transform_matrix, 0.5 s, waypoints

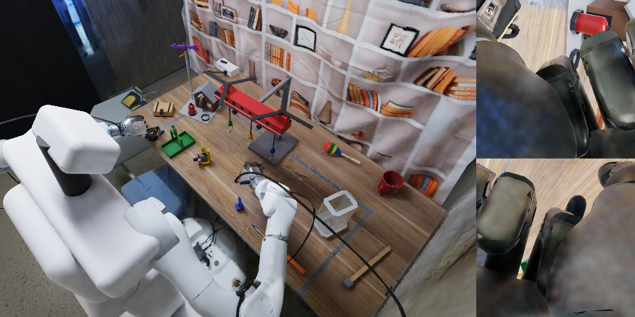R 457 -133 180, 73 11 -67, 6 -99 -10, 22, tips -41 -145 241, -40 -175 241, -18 -139 143, 9 -133 147, 29 -139 138. L 324 481 80, 50 44 -75, 84 -47 28, 77, tips -21 131 234, -22 220 233, 1 151 133, 23 148 131, 42 154 122. Camera -56 -562 1185, 42 43 -80, 72 -70 0
right matrix: 0.680 0.057 0.731 0.457 -0.035 -0.993 0.110 -0.133 0.732 -0.100 -0.674 0.180; gripper: 0.022; thumb: -0.041 -0.145 0.241; index: -0.040 -0.175 0.241; middle: -0.018 -0.139 0.143; ring: 0.009 -0.133 0.147; little: 0.029 -0.139 0.138
left matrix: 0.232 0.837 0.496 0.324 0.767 -0.471 0.436 0.481 0.599 0.279 -0.751 0.080; gripper: 0.077; thumb: -0.021 0.131 0.234; index: -0.022 0.220 0.233; middle: 0.001 0.151 0.133; ring: 0.023 0.148 0.131; little: 0.042 0.154 0.122

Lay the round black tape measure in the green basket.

right gripper: 0.024; thumb: -0.041 -0.146 0.241
left matrix: 0.522 0.560 0.644 0.313 0.419 -0.825 0.378 0.480 0.743 0.072 -0.665 0.061; gripper: 0.080
